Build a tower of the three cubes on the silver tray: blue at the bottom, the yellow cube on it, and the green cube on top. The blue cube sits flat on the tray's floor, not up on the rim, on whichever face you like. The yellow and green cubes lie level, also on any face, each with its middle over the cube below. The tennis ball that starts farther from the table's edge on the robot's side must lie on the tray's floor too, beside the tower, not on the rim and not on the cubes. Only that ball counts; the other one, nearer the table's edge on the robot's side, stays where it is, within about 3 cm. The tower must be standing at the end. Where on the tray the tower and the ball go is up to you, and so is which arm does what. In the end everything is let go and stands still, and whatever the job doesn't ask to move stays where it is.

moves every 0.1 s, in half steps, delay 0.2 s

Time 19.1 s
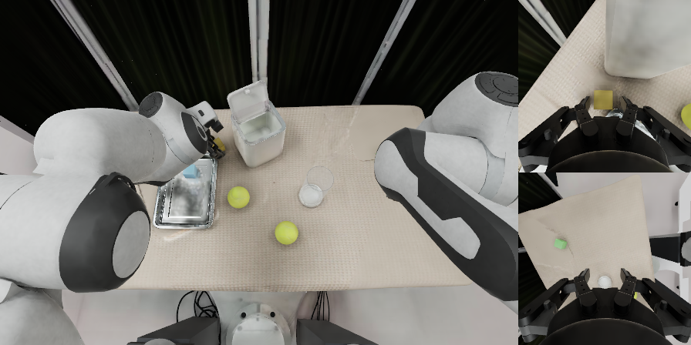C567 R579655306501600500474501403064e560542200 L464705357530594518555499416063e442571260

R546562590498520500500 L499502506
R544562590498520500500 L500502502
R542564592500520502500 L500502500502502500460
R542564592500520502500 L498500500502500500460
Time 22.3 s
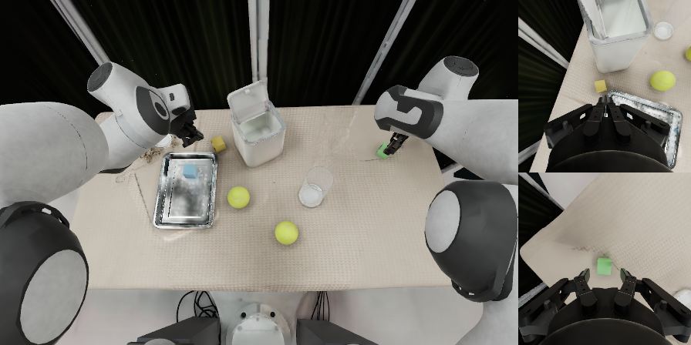C567 R604693351500600500444500417064e573569255 L455679352537592514528503404001e435557246

L518536517496490501540
L524552526493484503540
L530558529493482503540
L531556531493482503536
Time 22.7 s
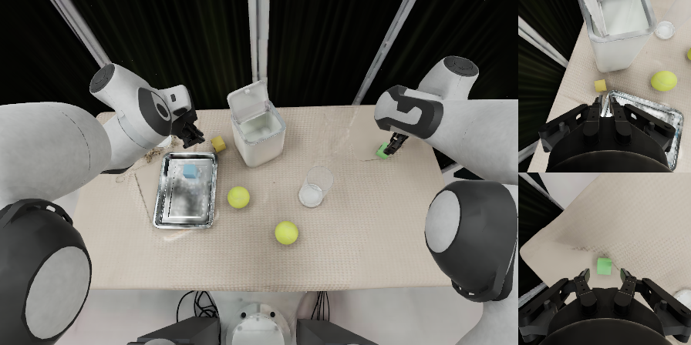C567 R604693351500600500444500417064e573569255 L456682353536592514531502405027e436558248

L524546528495486503524
L517536523496488501511
L511528520498490502500
L505522517498490502500
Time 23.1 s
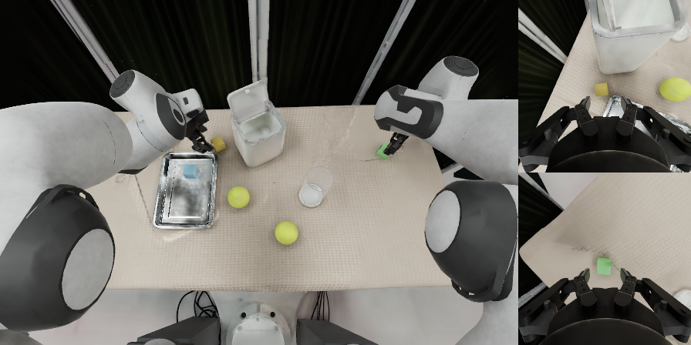C567 R603693351500600500444500417064e573569255 L460690355534593514536500407064e438562253

L506520515498490502500
L508518513498490502500
L510520514498490502500
L510520514498492502500
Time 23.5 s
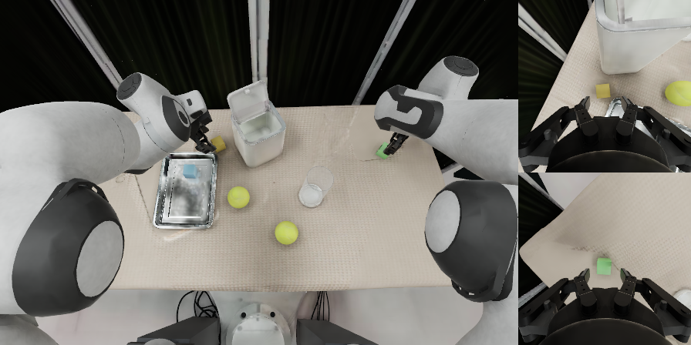C567 R603693351500600500444500417064e573569255 L460693356534593514539500408064e439565255

L508516511498492502500
L504510511498494502500
L502506511
L501502508
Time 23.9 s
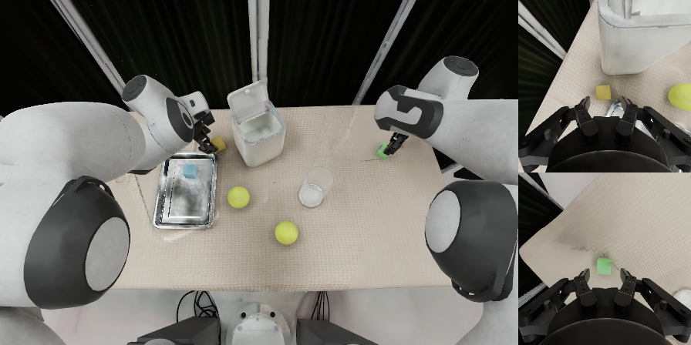C567 R603693351500600500444500417064e573569255 L461695357533593514541499409064e439566256

L501502508
L501502506
L501502506
L501502504
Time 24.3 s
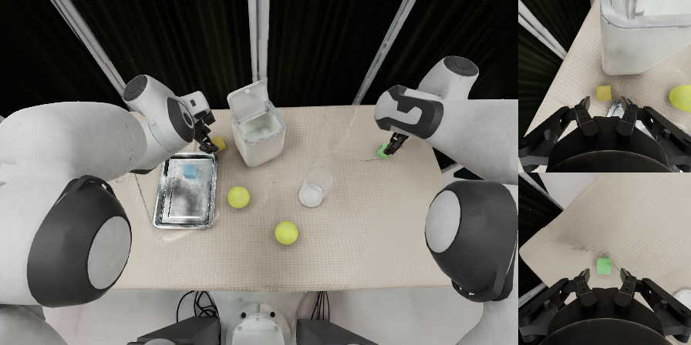C567 R603693351500600500444500417064e573569255 L461695358533593514542499409064e439566257

hold
hold
hold
hold
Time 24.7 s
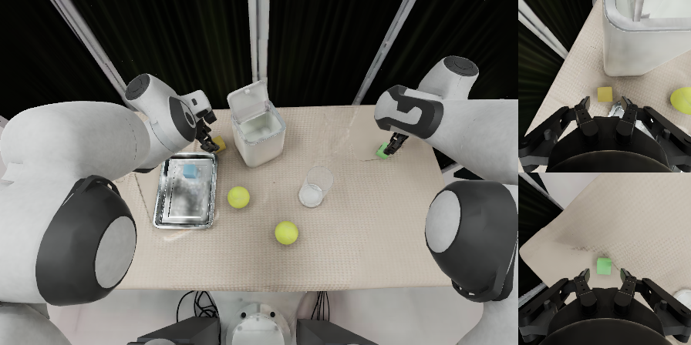C567 R603693351500600500444500417064e573569255 L462696358532594514543499410064e440567257

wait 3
L504516499500496500500
L508530499500494498500
L510532502500492498500
L514536504502492498500
L515534506504492499500
L517528509504492499500
